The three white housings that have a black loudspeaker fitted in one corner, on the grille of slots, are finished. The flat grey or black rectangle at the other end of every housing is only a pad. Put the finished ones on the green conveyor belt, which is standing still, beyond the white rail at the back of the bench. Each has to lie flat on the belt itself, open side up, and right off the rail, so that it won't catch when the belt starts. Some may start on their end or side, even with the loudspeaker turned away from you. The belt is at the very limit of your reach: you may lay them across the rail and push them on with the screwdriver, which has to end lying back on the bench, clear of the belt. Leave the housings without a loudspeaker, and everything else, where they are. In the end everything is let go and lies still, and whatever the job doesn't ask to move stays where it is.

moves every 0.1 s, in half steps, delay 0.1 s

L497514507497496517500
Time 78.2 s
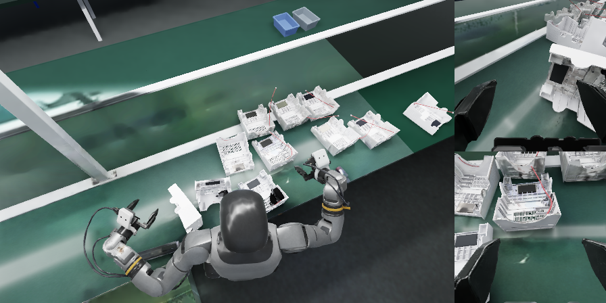C561 R574726357466562571591504541082e583717289 L423727316543526587590497456082e442721250

L495528515493490532500
L488546524490484559500
L481556528489482575500e518506485
L470556526493482587492e520510486
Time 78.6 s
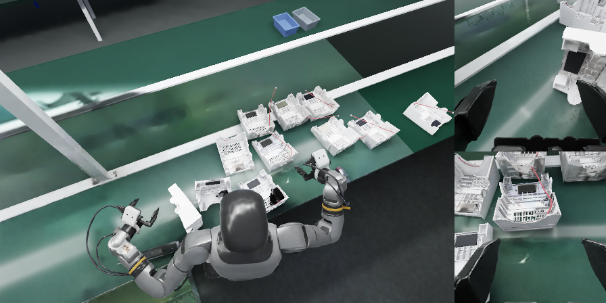C561 R574726357466562571591504541082e583717289 L421733319529537588592516464082e444723249

L468550524499486587492
L465540521508490588490
L467530520512496589494
L477518516520504588491
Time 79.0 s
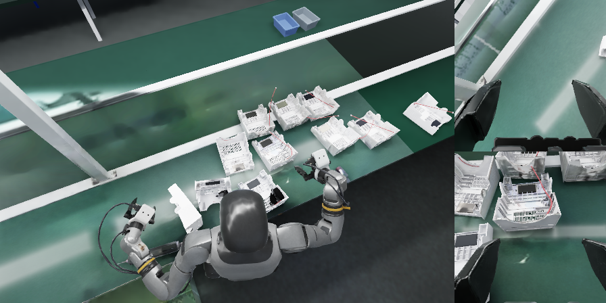C561 R574726357466562571591504541082e583717289 L415741323497544590575560473071e448726248

L486512515525512585493
L514504508532528578489
L537500503535540571492
L570494483537554556492
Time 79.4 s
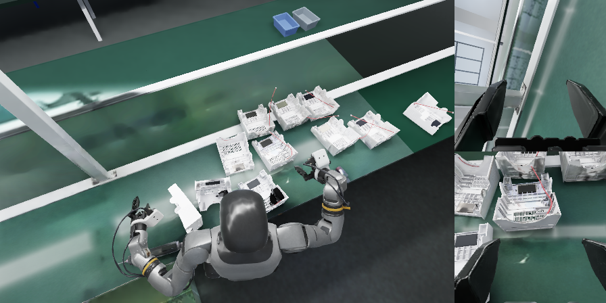C561 R574726357466562571591504541082e583717289 L413743325487522597534593483059e450730251

L589488466537564546495
L600480443530572529500
L599476429519572517500
L584470426506564509500
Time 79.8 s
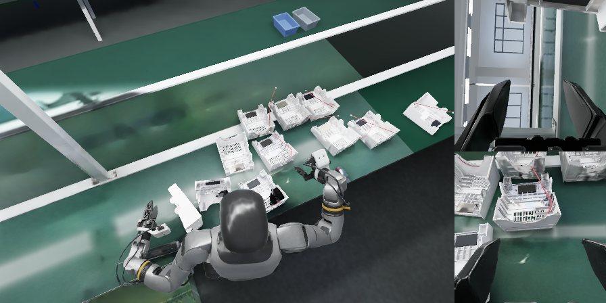C561 R574726357466562571591504541082e583717289 L427739319521500598503600499053e447728252

L571464430499556506500e468424457
L546474459498536502500e477442472
L524488486502516498500
L508496501503502495500
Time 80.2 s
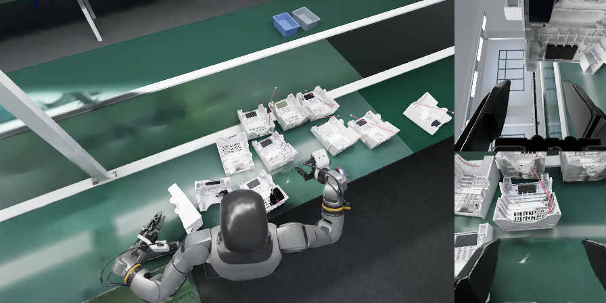C561 R574726357466562571591504541082e583717289 L437734309548502587498600499053e442718247

hold
hold
hold
hold
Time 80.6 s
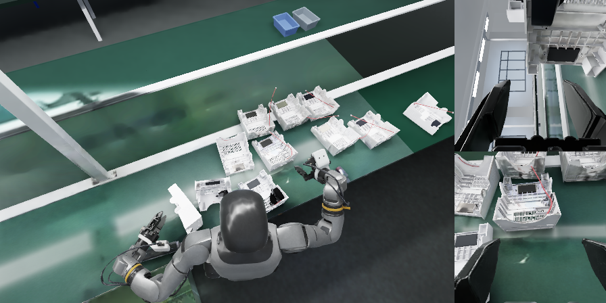C561 R574726357466562571591504541082e583717289 L438734309549501587499600500053e442718247

hold
hold
hold
L508496513
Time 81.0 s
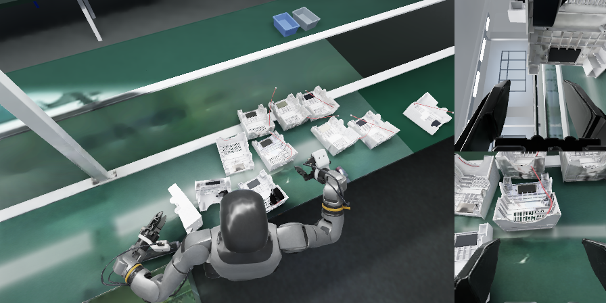C561 R574726357466562571591504541082e583717289 L438734309549501587499600500053e442718247

L519490527
L528480542504498499495
L532476551506498499495e500498498
L528480552506498499489e492490499
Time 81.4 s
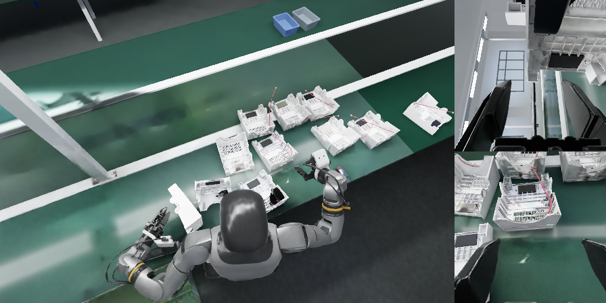C561 R574726357466562571591504541082e583717289 L442733313549501587500600499050e444721248

L525492550504500499491
L520494543504498497489
L517496536502500500493
L510496521502500500462
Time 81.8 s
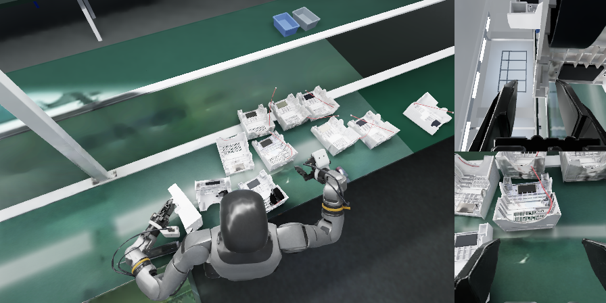C561 R574726357466562571591504541082e583717289 L447732321549500587500600500036e443721248

L504496511502500500465
L501496504500498500480
hold
hold
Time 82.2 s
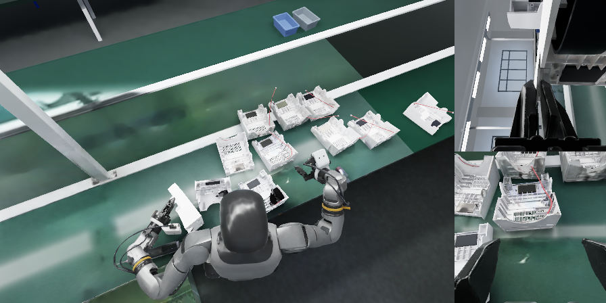C561 R574726357466562571591504541082e583717289 L447732323548500588500600500004e443721249

hold
L500464502
L500430502
L498432502
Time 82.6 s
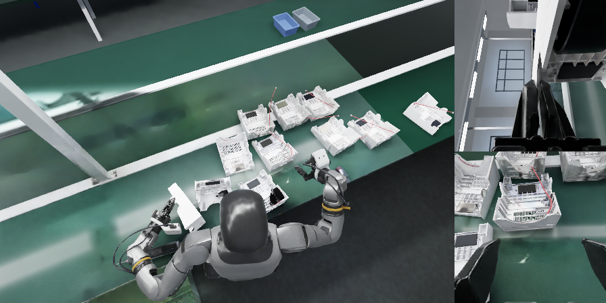C561 R574726357466562571591504541082e583717289 L448730323548503587499600497003e442719248

L497450507512500498498
L495478505508498499498
L494486503
L494488503
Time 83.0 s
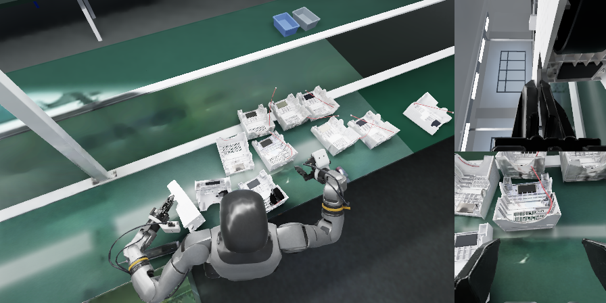C561 R574726357466562571591504541082e583717289 L448724323549501587500600498003e441715246

L496488503
L496492503
L498494500
hold
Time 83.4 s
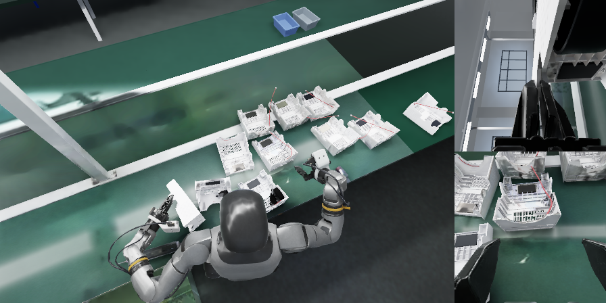C561 R574726357466562571591504541082e583717289 L447723323548500588500600500003e441715246

hold
hold
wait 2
L492488514501512514498
L482476526501522528498
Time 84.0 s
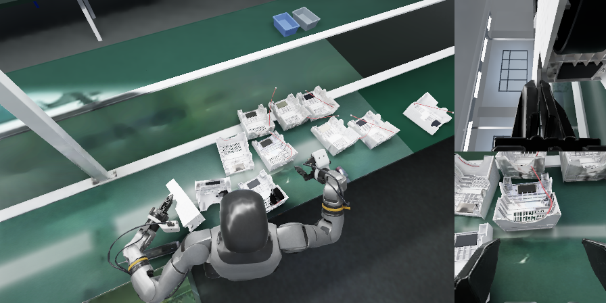C561 R574726357466562571591504541082e583717289 L447722323549500587499600500003e439714248

L472460546503534550498
L463454555505540562498
L466454571507538574498
L469468575504528579498
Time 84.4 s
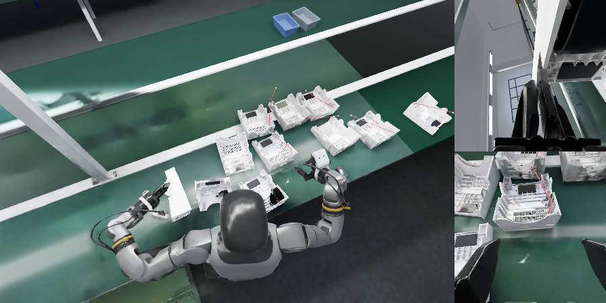C561 R574726357466562571591504541082e583717289 L444712333567513573469594512003e430705264

L484496578498516578498e497384576
L491508583500508577498e507406562
L504522589501500573498
L512538591497494572498
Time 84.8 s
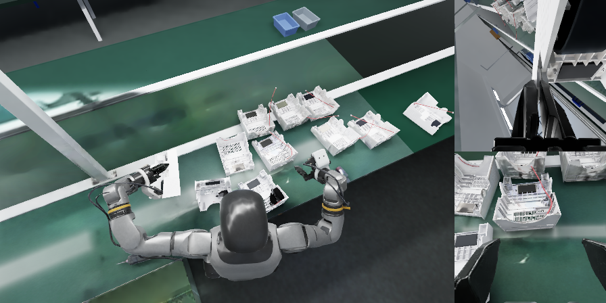C561 R574726357466562571591504541082e583717289 L445704349564538567432569527003e428690281

L517582593476486583498
L522576600476486594498
L528592597470488595498
L522610589466486592498
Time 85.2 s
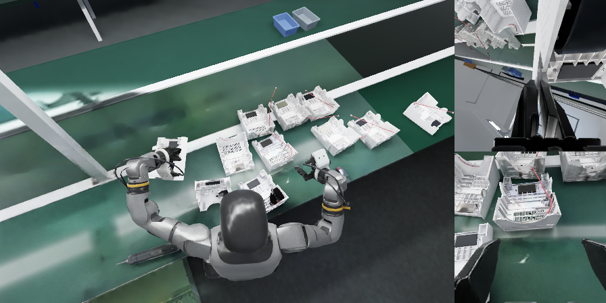C561 R574726357466562571591504541082e583717289 L454713367540566563409533524003e434693301

L518628568463488576498e593492597
L513628552465490565498e602490579
L508620531472492548498
L509608519478494534498
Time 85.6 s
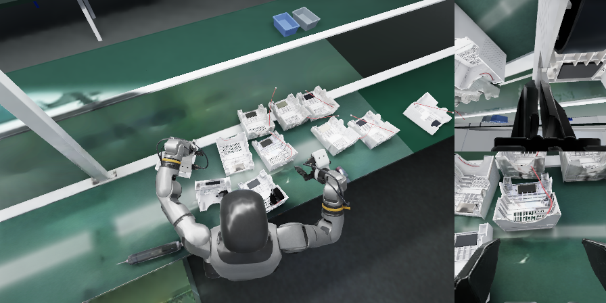C561 R574726357466562571591504541082e583717289 L464737377511589544402502520003e450694318

L492578514490494522498
L486558513497496517498
L476534514505496515498
L482522513504498513498
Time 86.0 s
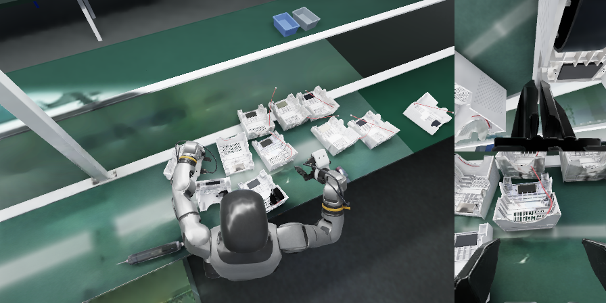C561 R574726357466562571591504541082e583717289 L467754378503594535402496519003e461699323

L487512506502500510498e509494503
L486506502499500508498e505492503
L487504498499500508498
L487504498499500508498
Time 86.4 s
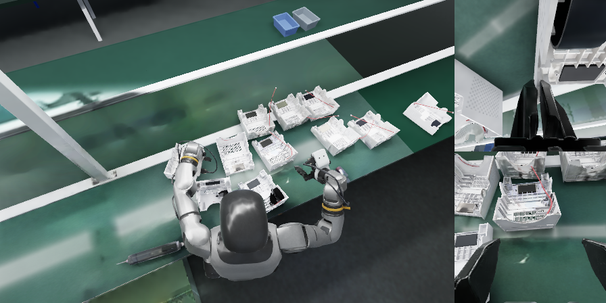C561 R574726357466562571591504541082e583717289 L467755379502593537402495518004e462699324

L487504498499500508498
L487504498497500509498
L487504498497500509498
L487504496497500509498
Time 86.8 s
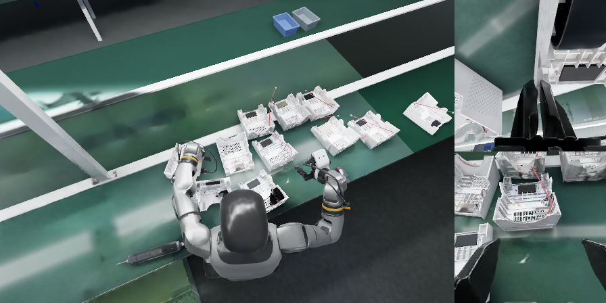C561 R574726357466562571591504541082e583717289 L467755379502593538402495518004e462699324

L487504496498502511498
L487504496498502511498
L487502496499500508536
L487502496499500508536
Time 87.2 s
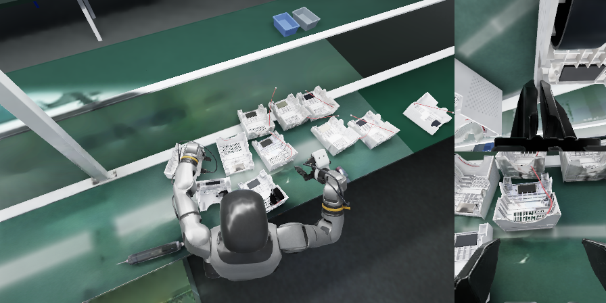C561 R574726357466562571591504541082e583717289 L467756379502593537402495518008e462699324

L489494504501500508525
L494484513505502507506
L491462504503500506500
L491440494
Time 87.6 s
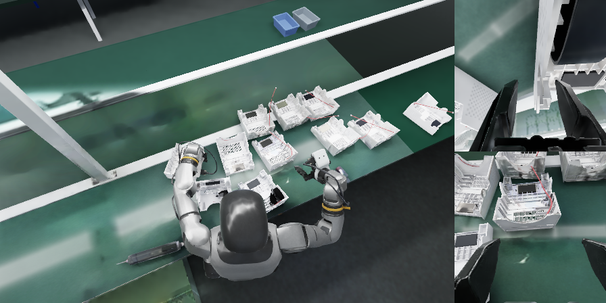C561 R574726357466562571591504541082e583717289 L465756378500593536402493519037e461699323

L498416490504488477500
L504404491508480454500
L500418500512470433500e439472468
L501438506516468422500e445490467
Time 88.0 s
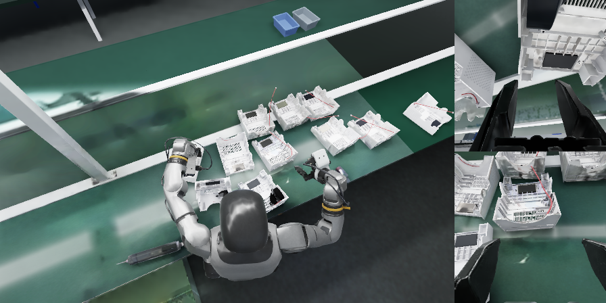C561 R574726357466562571591504541082e583717289 L461743377508592539400505507037e453694320

L493452507517466416505
L485454505519464415505
L478446502521464415507
L475444496525466412505
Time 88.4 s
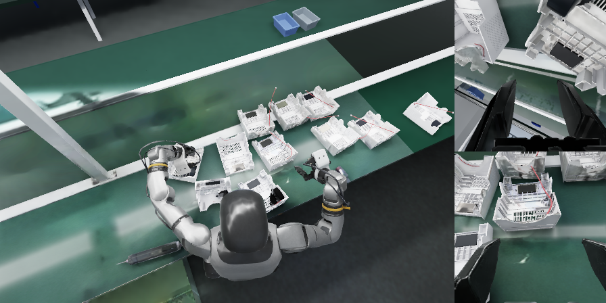C561 R574726357466562571591504541082e583717289 L457736376537577552414549487042e443695313

L475444486527470412508
L471444477529472412506
L472442466533472411509
L470442457537472412507
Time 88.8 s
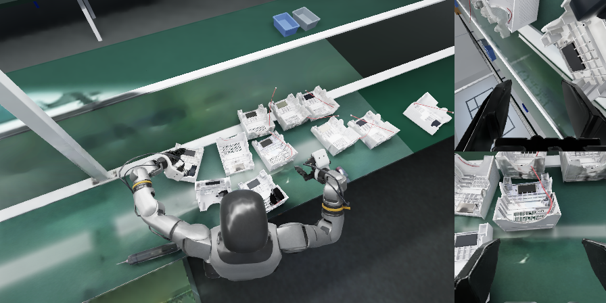C561 R574726357466562571591504541082e583717289 L450732371555547569452585479052e435702301

L466440445539468414510
L463436440542466415507
L455438429540458418506
L449442420536454420500
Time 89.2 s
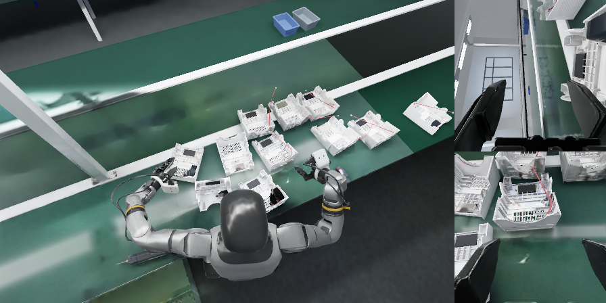C561 R574726357466562571591504541082e583717289 L443730359552508585504599489063e429706284

L445452410531446425500e497484405
L445458408525444426500e503482412
L445462406522440431500
L445466408519438434500
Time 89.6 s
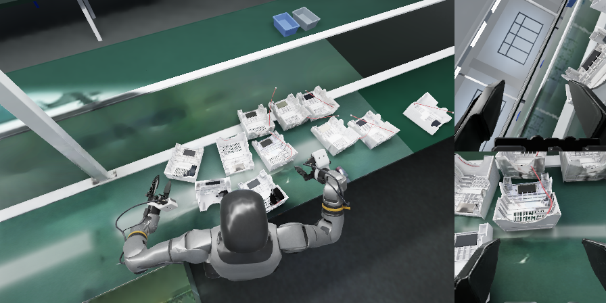C561 R574726357466562571591504541082e583717289 L434727341518481597547588509065e429704267

L448484404511436435500
L448494404506436434500
L452500403507436436500
L454506401507434438500e534494429
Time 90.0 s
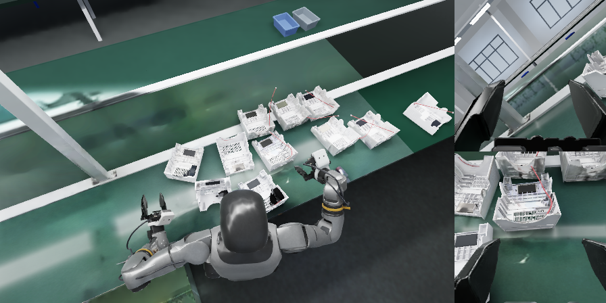C561 R574726357466562571591504541082e583717289 L425725323471478593569563536065e431700255

L460512400507434438500e541502425
L464516401509434439500
L477522407512436441500
L483528404511436439500
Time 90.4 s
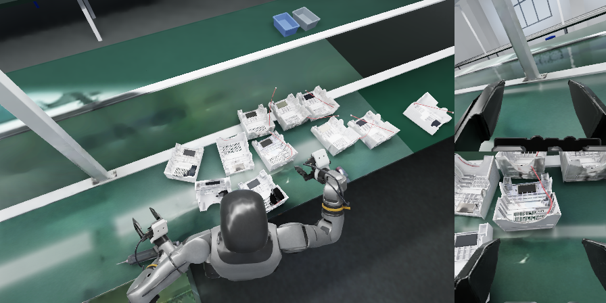C561 R574726357466562571591504541082e583717289 L417727306431491571566533568065e438700243

L495538403513436437500e561514442
L501542404515436438500e569518443
L513548414520436440500
L524548431522442441500
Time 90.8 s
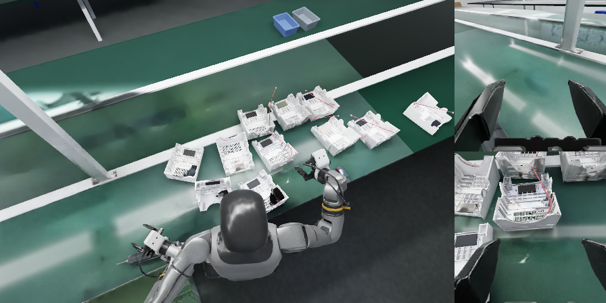C561 R574726357466562571591504541082e583717289 L415734289409516538538503592065e448704235

L539558436521442437500
L549562442523444435500e565536478
L561566453523446435500e572540483
L564564460523448437500
